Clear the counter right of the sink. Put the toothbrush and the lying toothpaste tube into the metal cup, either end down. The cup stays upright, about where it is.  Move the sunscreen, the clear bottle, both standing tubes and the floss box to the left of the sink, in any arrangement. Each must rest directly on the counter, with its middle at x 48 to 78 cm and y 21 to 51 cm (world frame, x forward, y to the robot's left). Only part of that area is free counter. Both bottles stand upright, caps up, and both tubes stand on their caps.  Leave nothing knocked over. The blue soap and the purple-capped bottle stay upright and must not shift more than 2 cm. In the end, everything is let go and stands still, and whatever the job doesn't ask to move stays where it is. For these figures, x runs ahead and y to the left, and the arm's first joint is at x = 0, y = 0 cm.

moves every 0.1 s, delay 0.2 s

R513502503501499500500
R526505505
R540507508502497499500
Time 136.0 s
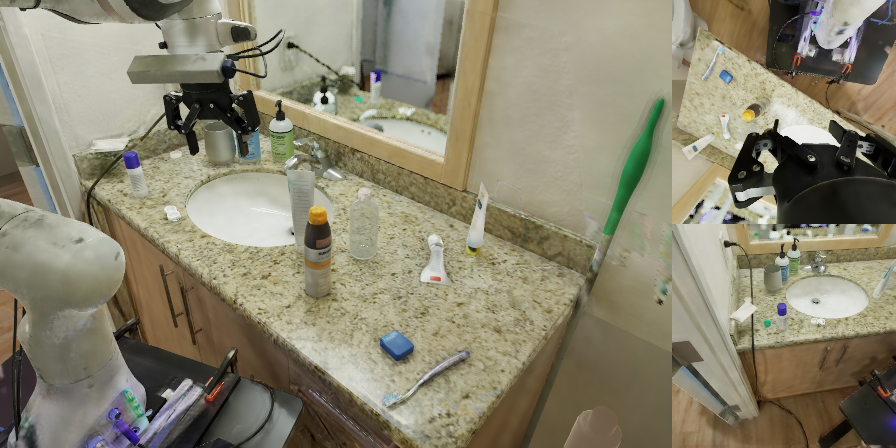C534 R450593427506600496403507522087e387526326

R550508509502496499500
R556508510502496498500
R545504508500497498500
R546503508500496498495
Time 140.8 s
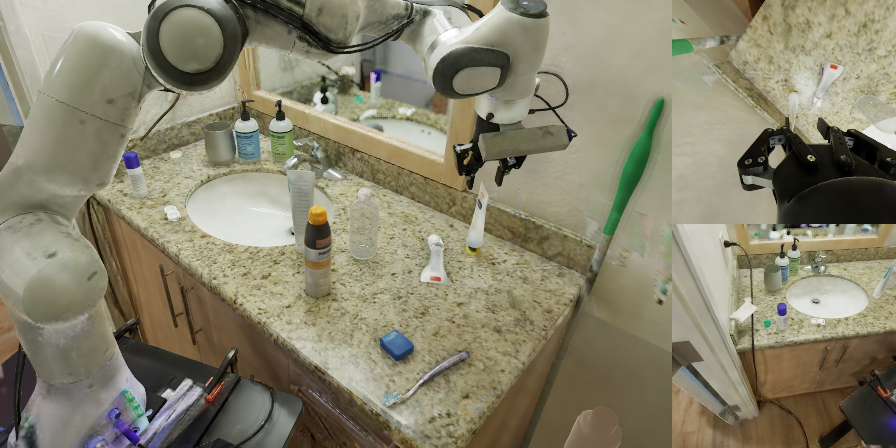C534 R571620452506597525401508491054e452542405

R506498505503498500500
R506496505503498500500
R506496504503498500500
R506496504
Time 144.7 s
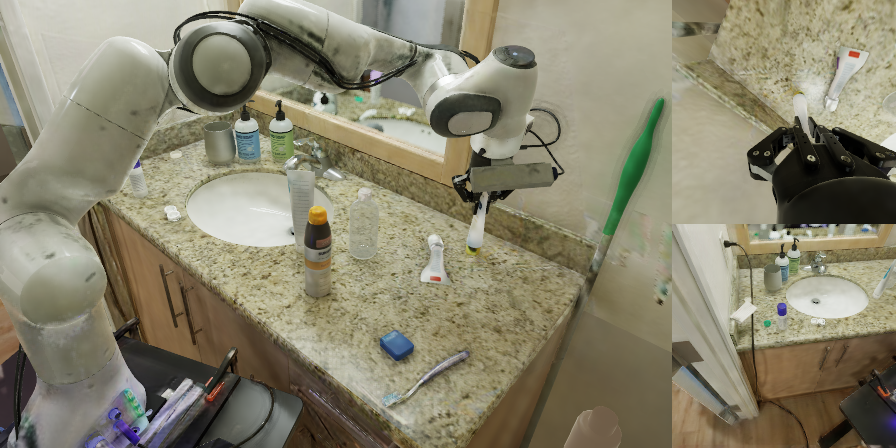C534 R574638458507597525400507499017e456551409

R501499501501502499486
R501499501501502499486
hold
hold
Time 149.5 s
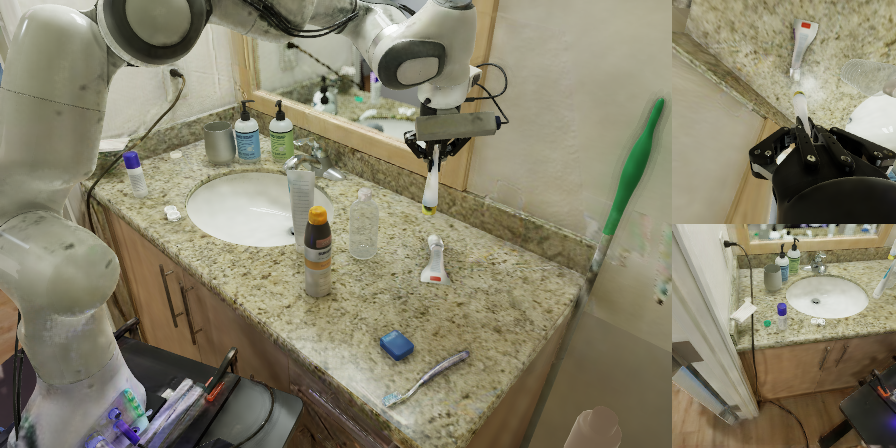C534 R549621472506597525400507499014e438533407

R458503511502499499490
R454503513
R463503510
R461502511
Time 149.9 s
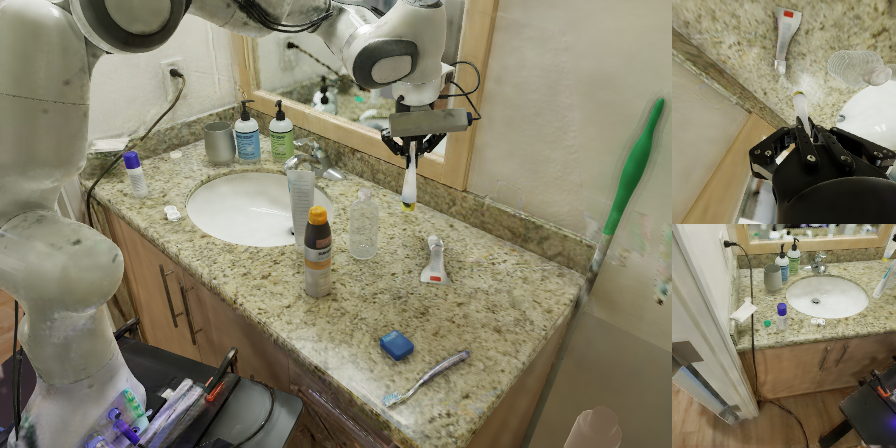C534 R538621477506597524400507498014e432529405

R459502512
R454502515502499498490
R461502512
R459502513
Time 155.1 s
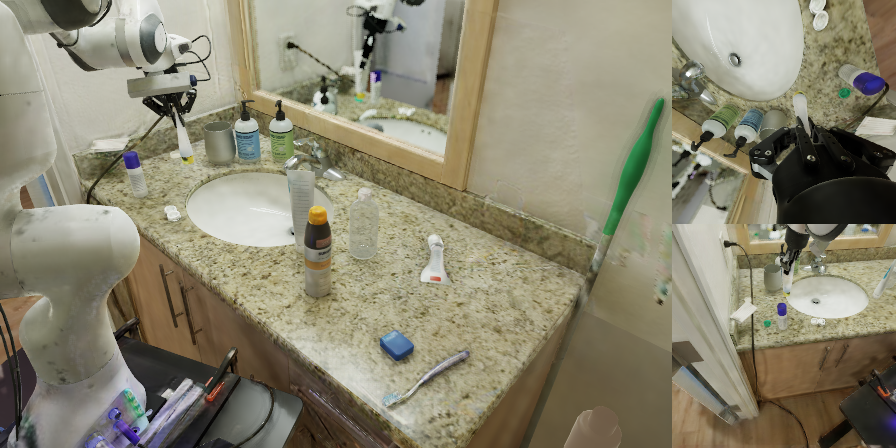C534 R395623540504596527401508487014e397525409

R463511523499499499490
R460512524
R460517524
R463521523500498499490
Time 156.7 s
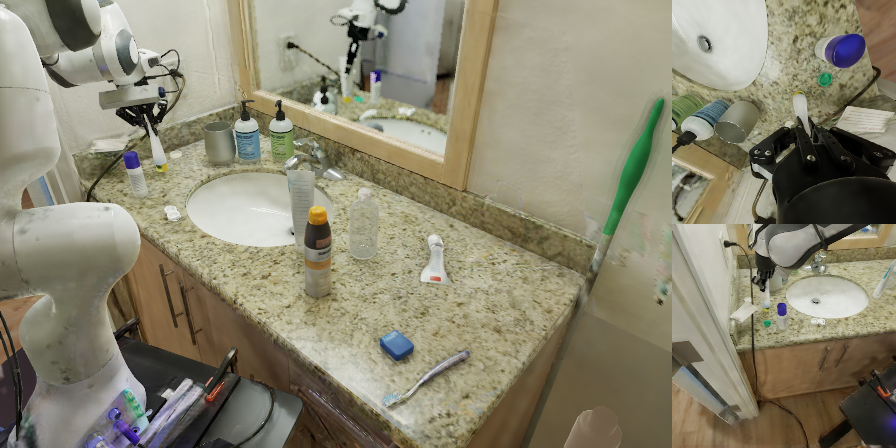C534 R375635550505597525402509485014e389535422

R496509506
R496507506
R496507506
R496507506
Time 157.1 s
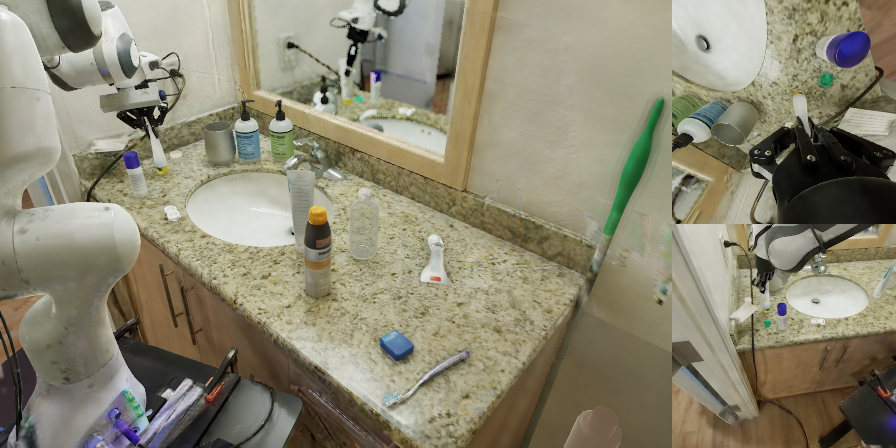C534 R375636550505597525402509485014e389536422

R496507506
R496506504
R497504503
R499502502
hold
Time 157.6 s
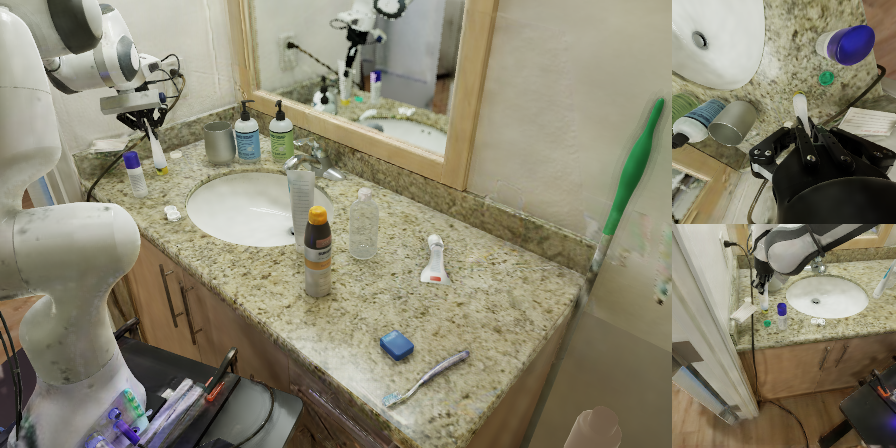C534 R374638551504596527402509484014e388536423

hold
hold
R500499501500500501530
R500499501500500501530
R500499501500500500529
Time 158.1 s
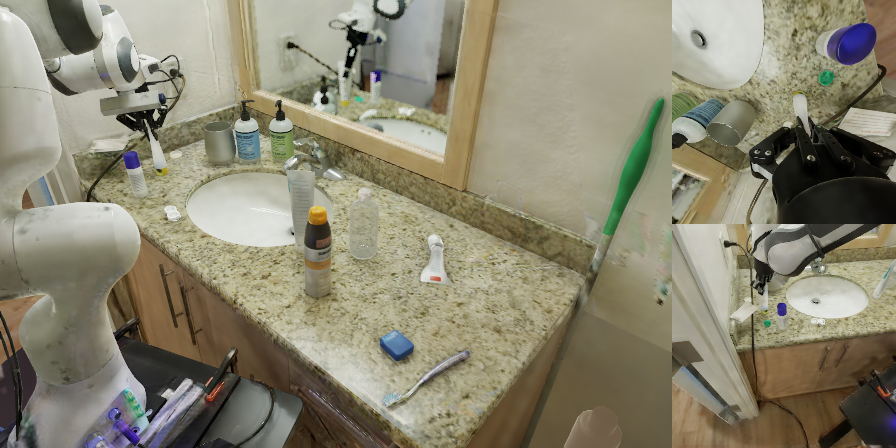C534 R374638551504596527402509484014e388537423

R500500500500500500520
R499501499500500500510
hold
hold
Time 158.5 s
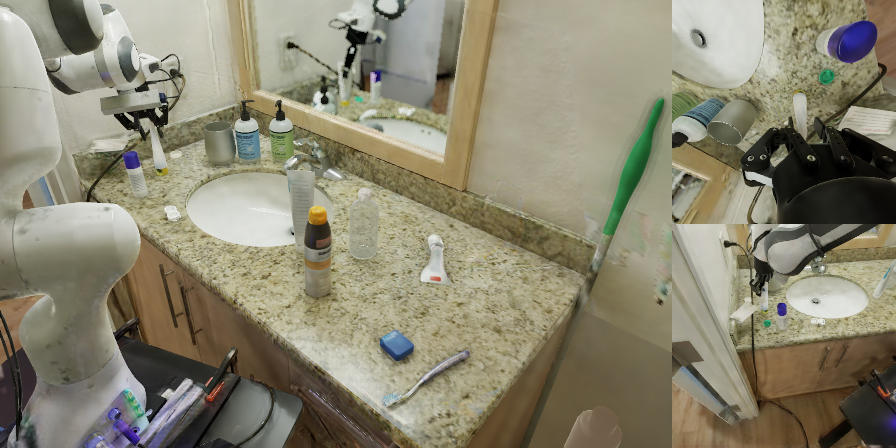C534 R374637552504596527402509485043e389537423

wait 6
R500491499
R500481499
R500469499
R501459498
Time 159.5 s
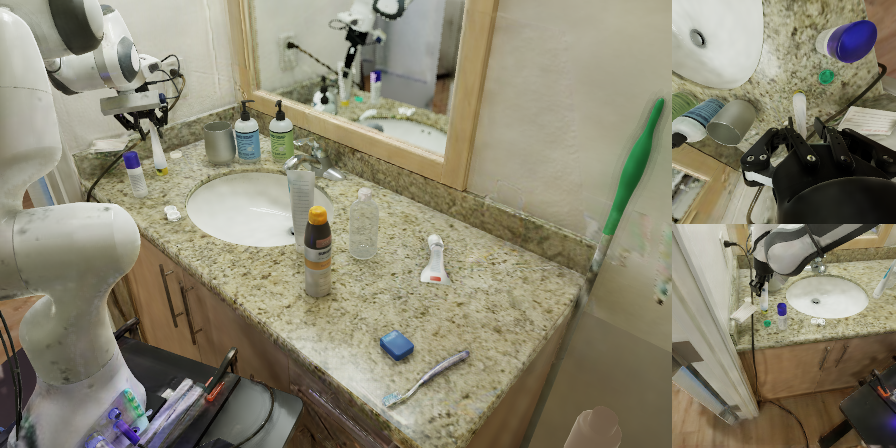C534 R374637552504596528402509485043e389536423

R504451492498502500500
R507446488497503500500
R520449476496510500500
R533453467495516500500
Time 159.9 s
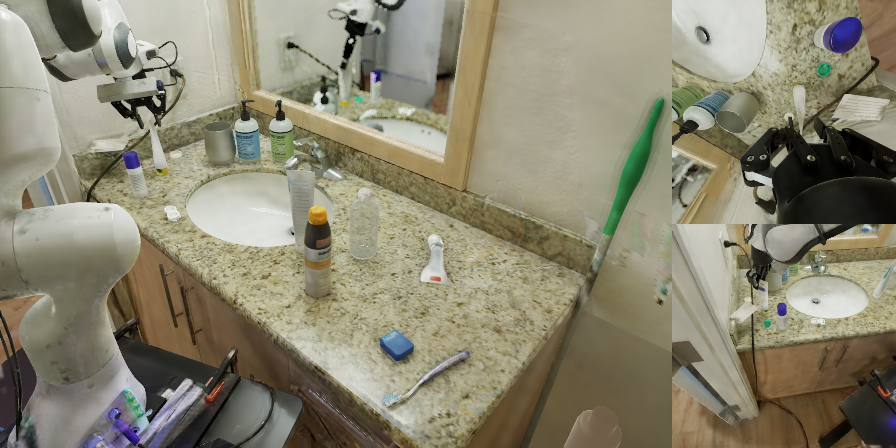C534 R374626553504596529401508486043e390534420

R541467460495519501500
R543479456495519501500
R540489454495518501500
R538494453495518501500
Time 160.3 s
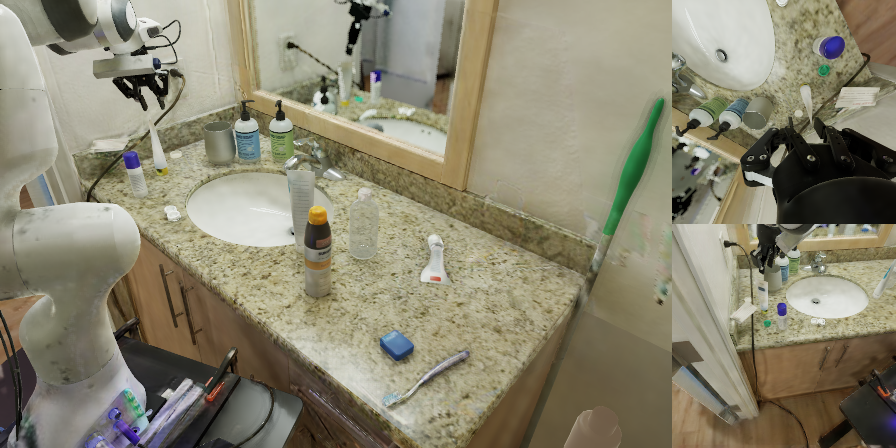C534 R383614548508596526400508503043e392529414

R537496452495519502500
R534496454495518502500
R535495453496518503500
R535494453496519503500
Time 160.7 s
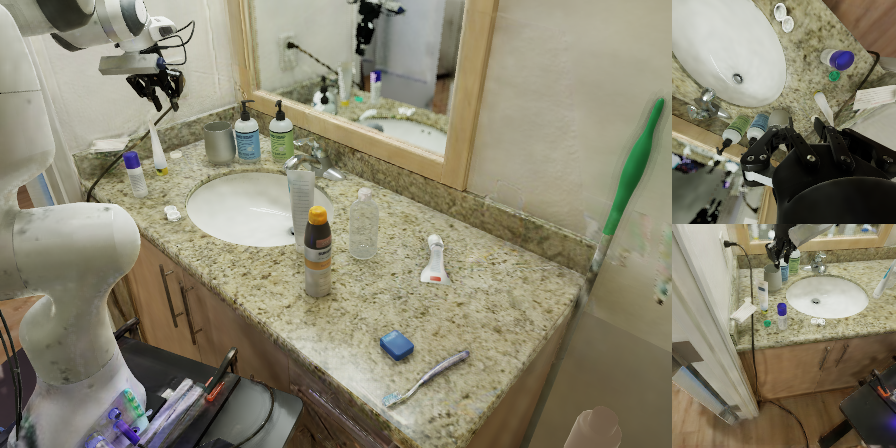C534 R393613540511597522402507519043e395525409

R531494456496517503500
R532494455496518503500
R533494454496519503500
R529495457496517503500
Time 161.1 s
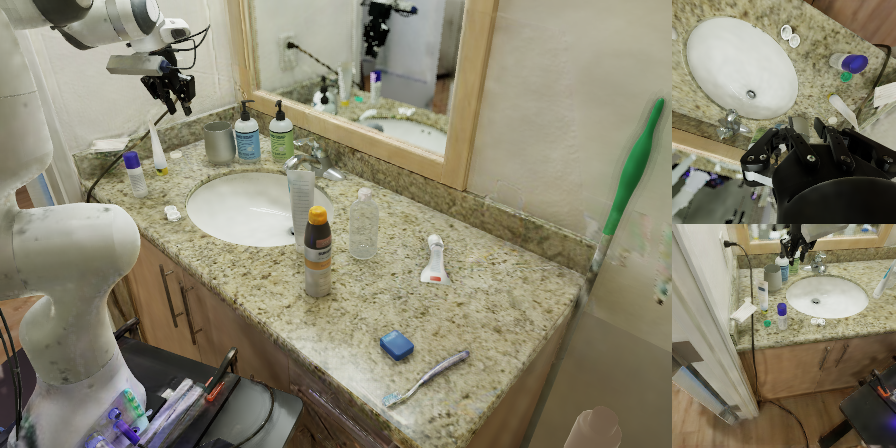C534 R405612530513598517408506539043e398521402

R530495457496518503500
R531495456496519503500
R527496459497517503500
R529496458497518503500
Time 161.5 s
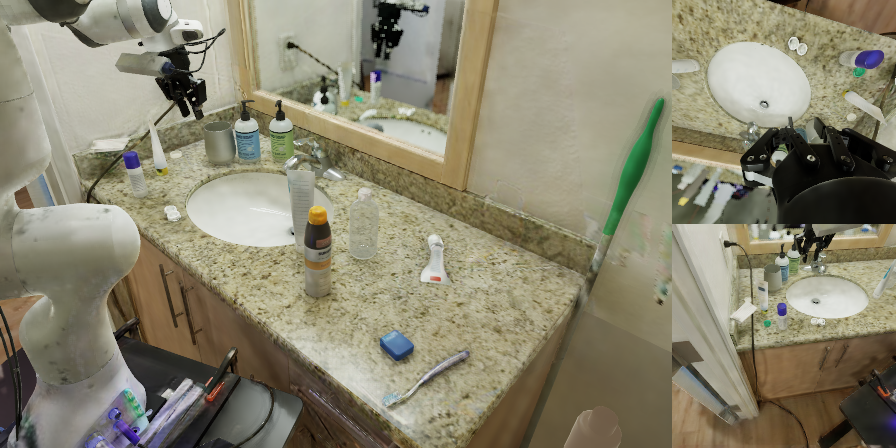C534 R415611522514598512417505556043e401519397

R530495456497519504500
R526496460497517504500
R527495459497517504500
R528495457497519504500
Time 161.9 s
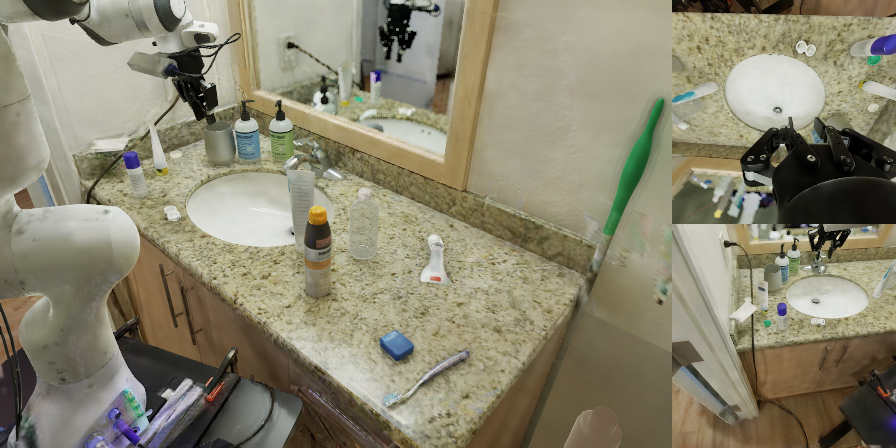C534 R425611514514599509429504570043e403517392

R524496460497517504500
R526496459498517505500
R528496458498518505500
R524496461498517505500
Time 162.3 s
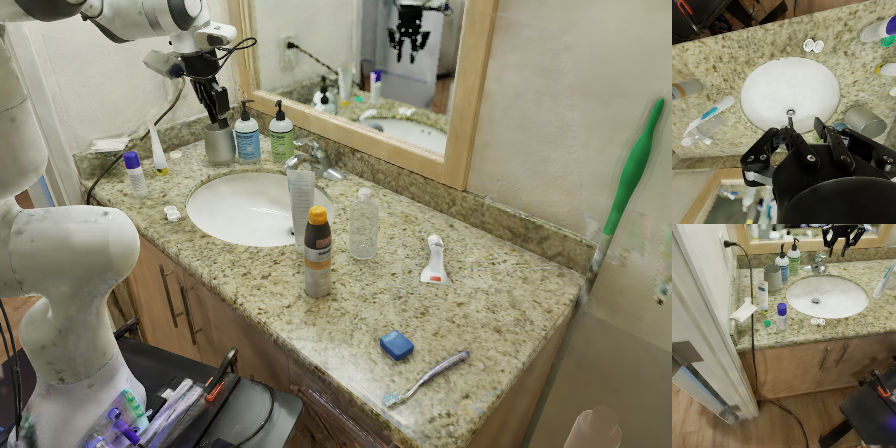C534 R433610507513599505441504581043e406516388

R525496459498518505500
R525496458498518505500
R521497461499516505500
R523496460499517505500
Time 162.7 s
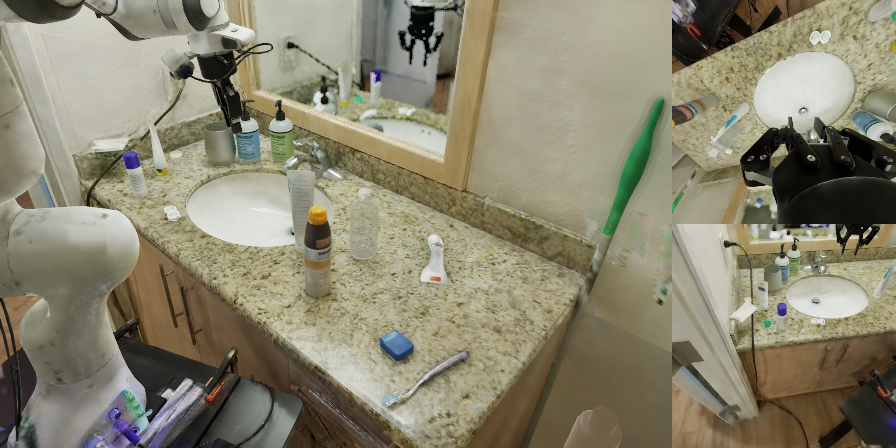C534 R444609498511599502460502591043e408515383

R525496459499518505500
R522496461499517505500
R524497460499517505500
R525497459499518505500
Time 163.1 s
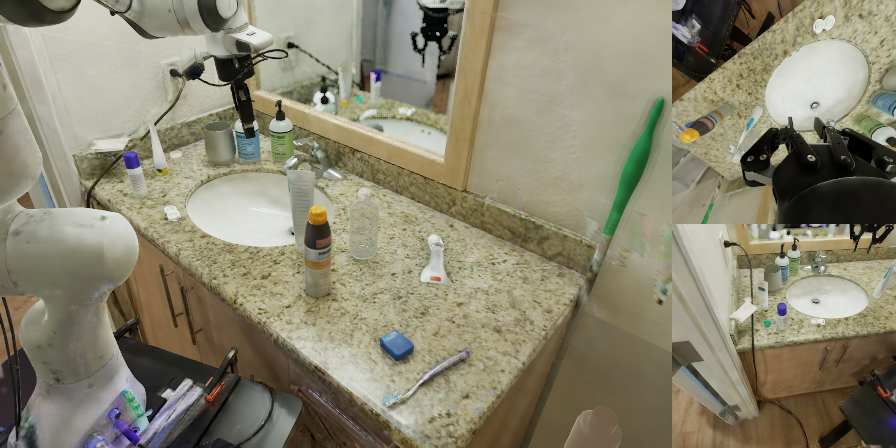C534 R454608489509600501477501597043e410515378

R523497461499517505500
R524497460500517506500
R525497459500517506500
R523497460500516506500
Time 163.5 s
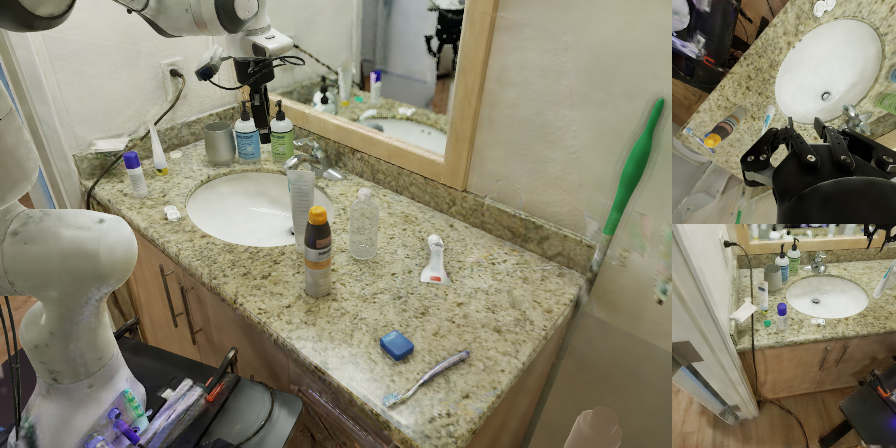C534 R463607482508600500493501600043e411514375

R521498462501515506500
R517499466501514506500
R512499469501512505500
R504500477500508505500
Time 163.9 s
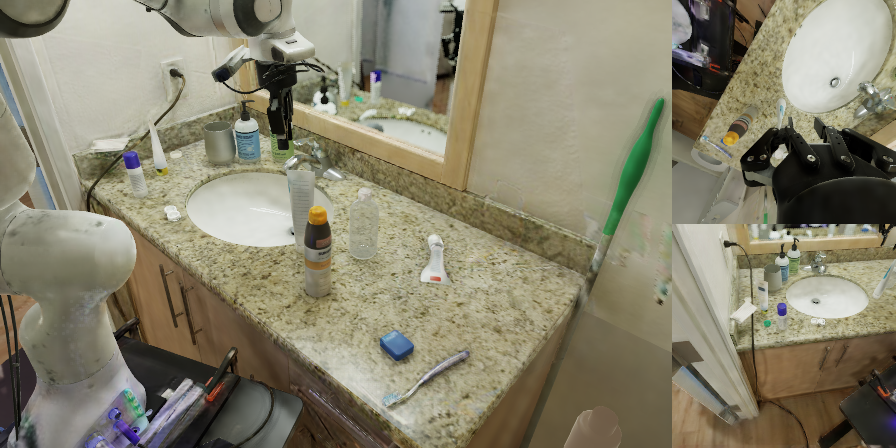C534 R475607472505600500512499599043e412514371

R500502480500507505500
R499504482500506505500
R499505483500505505500
R499505484501504505500
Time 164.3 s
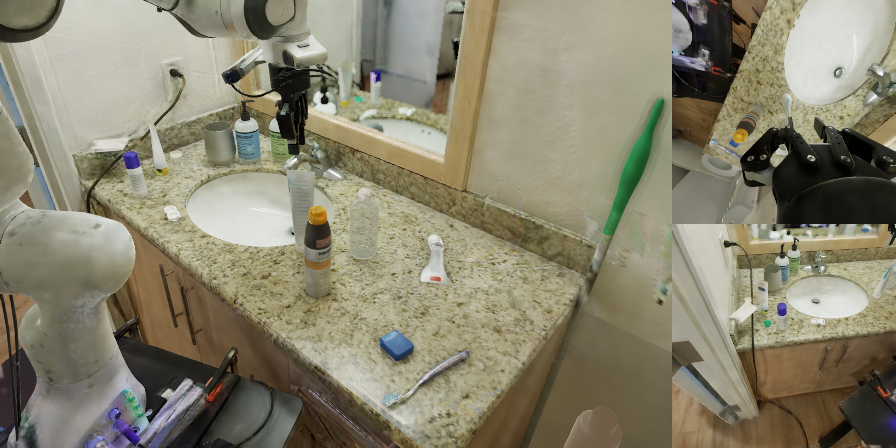C534 R480607467505600500521499598043e412514369

R497504486501504505500
R494506489501503504500
R492508492501502504500
R490510494501501504500
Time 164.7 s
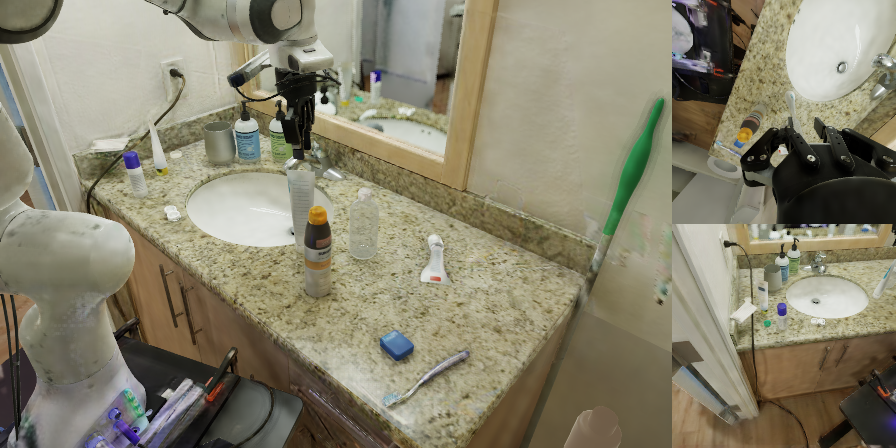C534 R482608464504600499525500597043e413514369

R491509496502500504500
R492507497502500504500
R493505497502500503500
R493503497502500503500
